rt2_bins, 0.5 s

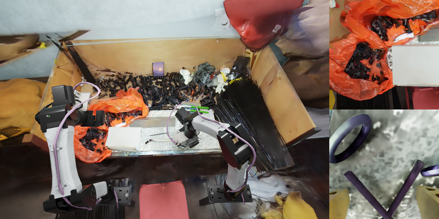R 282 -112 12, 0 -1 -100, 89 46 0, 61. L 269 338 310, 46 1 -89, -1 -100 -2, 94. Camera -88 29 972, 51 -1 -86, -2 -100 0

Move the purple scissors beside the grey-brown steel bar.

0 128 128 128 129 127 128 255 128 128 128 128 128 128 0
